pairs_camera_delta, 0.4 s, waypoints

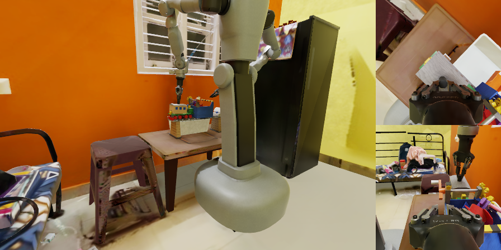R 191 -230 1417, -79 51 -34, -50 -21 84, 20. L -74 -186 1390, -8 98 19, 25 -17 95, 20. Camera 450, 1 -97 -25

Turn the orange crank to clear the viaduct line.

R: position x=+0 y=+0 z=+0 rotation rx=+0.1 ry=+0.0 rz=+0.0 grip=+1 | L: position x=-6 y=+7 z=-2 rotation rx=+1.9 ry=+0.6 rz=-2.8 grip=-20
